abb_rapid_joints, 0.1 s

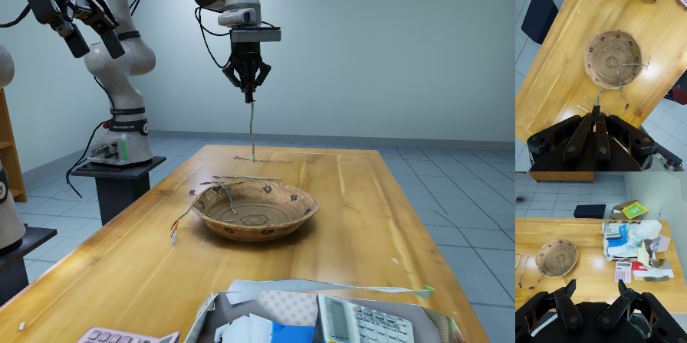R joints -2 -64 -9 -164 -7 126 -6, 342 -362 387, 44 -2 -90, 0 -100 2, 89. L joints -17 -9 -6 -133 -1 128 33, 461 101 279, 6 -3 -100, -83 -55 -4, 4. Camera 646 -858 391, -16 94 -31, 99 17 0
T_ROB_R: MoveAbsJ [-1.7,-63.7,-8.9,-163.8,-6.6,126.2,-6.3], vmax, fine, tool0;
T_ROB_R: g_MoveTo 89.2;
T_ROB_L: MoveAbsJ [-17.5,-8.5,-5.9,-132.9,-0.9,128.1,32.9], vmax, fine, tool0;
T_ROB_L: g_MoveTo 4.1;

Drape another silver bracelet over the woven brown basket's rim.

T_ROB_L: MoveAbsJ [-19.1,-3.3,-7.0,-127.5,-2.4,127.1,37.9], vmax, fine, tool0;
T_ROB_L: g_MoveTo 0.3;
